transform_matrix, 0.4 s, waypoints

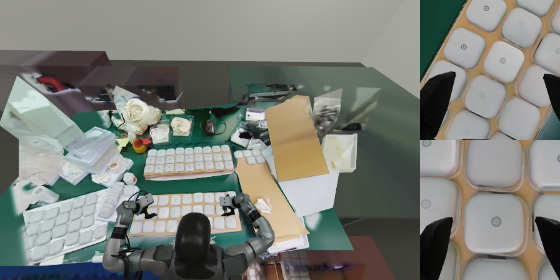R 266 -108 46, -6 62 -78, 100 9 -1, 74. L 223 278 122, 30 -48 -82, -85 -53 1, 81. Camera -48 -43 1029, 65 3 -76, 5 -100 1
right matrix: -0.063 0.996 -0.063 0.266 0.781 0.088 0.619 -0.108 0.622 -0.010 -0.783 0.046; gripper: 0.074
left matrix: 0.444 -0.845 0.297 0.223 -0.693 -0.534 -0.483 0.278 0.567 0.009 -0.823 0.122; gripper: 0.081

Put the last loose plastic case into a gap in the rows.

right matrix: 0.033 0.999 0.027 0.281 0.761 -0.043 0.648 -0.127 0.648 -0.001 -0.762 0.090; gripper: 0.082
left matrix: 0.446 -0.845 0.295 0.223 -0.694 -0.535 -0.483 0.278 0.565 0.011 -0.825 0.121; gripper: 0.082
